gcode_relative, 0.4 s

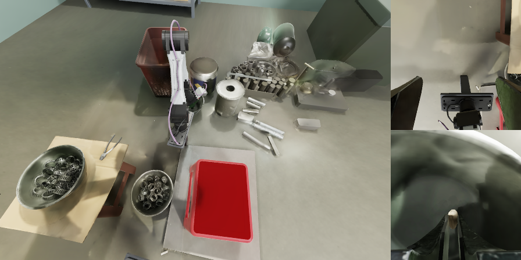R 13 -578 43, -42 -26 -87, -55 83 2, 9. L 270 351 510, 46 -1 -89, 0 -100 1, 87. Camera -150 0 811, 11 -46 -88, -97 -24 0

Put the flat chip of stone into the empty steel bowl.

T1 G91 G1 X-0.6 Y4.7 Z-7.2 A1.3 B0.3 C0.0 S25.9
